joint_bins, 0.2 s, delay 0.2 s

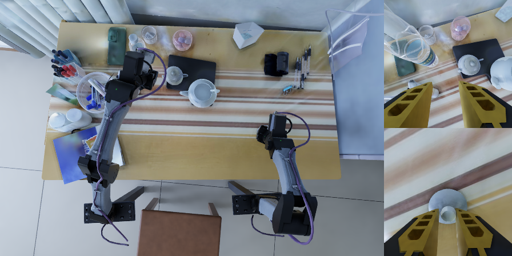R joints -8 89 46 -32 4 19, 290 -361 24, 24 -11 -96, -46 -89 -2, 23. L joints -20 134 134 -57 1 2, 540 107 166, 50 -21 -84, -39 -92 -1, 40. Camera 225 -36 1173, 9 -1 -100, -5 -100 1

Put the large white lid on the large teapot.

136 122 149 100 127 126 0 129 127 127 129 128 127 111
